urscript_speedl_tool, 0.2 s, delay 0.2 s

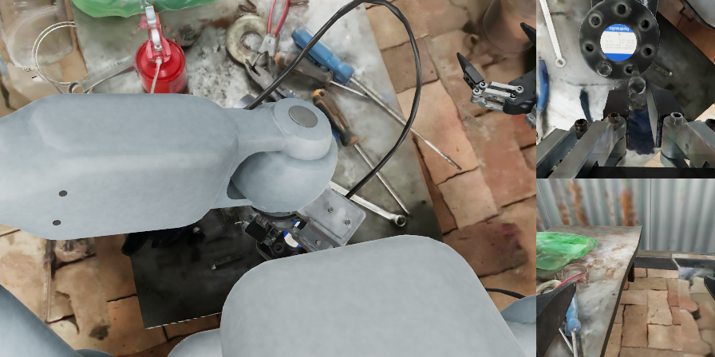R 306 842 422, -43 25 87, 90 0 44, 101. L 10 860 164, -1 100 -2, -60 -2 -80, 14. Camera 1072, 0 97 25, 100 0 0

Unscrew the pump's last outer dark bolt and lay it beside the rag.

speedl(in_tool([0.000, 0.000, 0.000, 0.00, 0.00, 0.00]), a=5) # right
rq_move(0) # right
speedl(in_tool([-0.088, 0.116, 0.004, 0.16, 1.04, -0.58]), a=5) # left
rq_move(255) # left
